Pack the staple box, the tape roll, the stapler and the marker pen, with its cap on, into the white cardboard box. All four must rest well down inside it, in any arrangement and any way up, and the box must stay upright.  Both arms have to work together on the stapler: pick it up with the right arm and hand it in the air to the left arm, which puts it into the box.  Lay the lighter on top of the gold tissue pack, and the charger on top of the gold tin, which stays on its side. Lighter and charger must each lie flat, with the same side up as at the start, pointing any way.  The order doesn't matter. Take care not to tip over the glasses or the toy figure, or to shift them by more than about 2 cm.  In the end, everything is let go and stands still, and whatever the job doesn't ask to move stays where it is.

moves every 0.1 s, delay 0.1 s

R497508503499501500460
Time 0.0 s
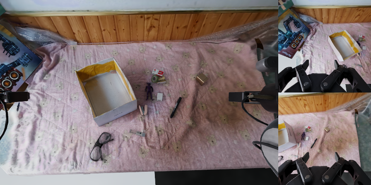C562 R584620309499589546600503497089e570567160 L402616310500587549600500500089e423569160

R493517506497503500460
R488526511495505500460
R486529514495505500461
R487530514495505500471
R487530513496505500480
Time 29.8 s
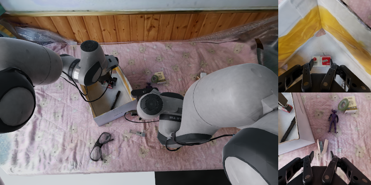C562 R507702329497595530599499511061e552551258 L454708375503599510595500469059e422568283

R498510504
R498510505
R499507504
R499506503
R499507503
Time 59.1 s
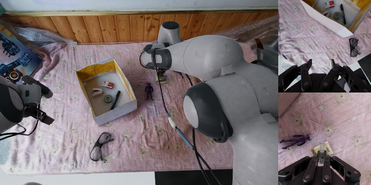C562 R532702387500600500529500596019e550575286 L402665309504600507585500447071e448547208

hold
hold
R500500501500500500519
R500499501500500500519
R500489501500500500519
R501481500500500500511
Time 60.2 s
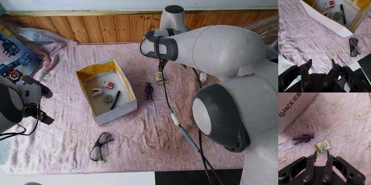C562 R532684387499600500529500596037e552568280 L402665309504600507585500447071e448547208

R501497499
hold
hold
hold
hold
hold
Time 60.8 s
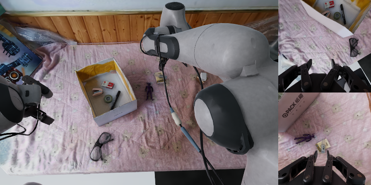C562 R532682387500600500529500596037e552567279 L402665309504600507585500447071e448547208

hold
hold
hold
hold
hold
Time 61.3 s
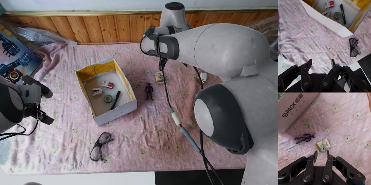C562 R532682387500600500529500596037e552567279 L402665309504600507585500447071e448547208

hold
hold
hold
hold
hold
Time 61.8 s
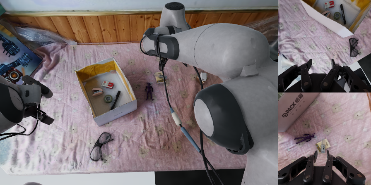C562 R532682387500600500529500596037e552567279 L402665309504600507585500447071e448547208

hold
hold
hold
hold
hold
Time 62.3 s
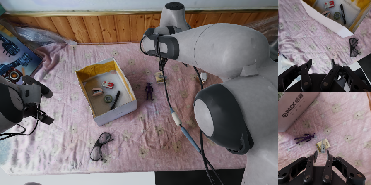C562 R532682387500600500529500596037e552567279 L402665309504600507585500447071e448547208

done
